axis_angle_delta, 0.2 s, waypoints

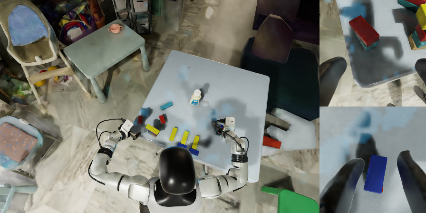R 324 -320 82, 71 -10 -70, -13 -99 1, 48. L 337 194 59, 55 -52 -65, -69 -73 0, 77. Camera -37 54 1019, 47 -1 -88, -3 -100 0

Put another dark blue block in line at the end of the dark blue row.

right position: 0.1 -0.1 0.1; rotation: -0.05 -0.56 -0.83 0.5; gripper: 4.8
left position: 0.0 0.0 0.0; rotation: -0.95 0.00 -0.30 0.1; gripper: 7.8
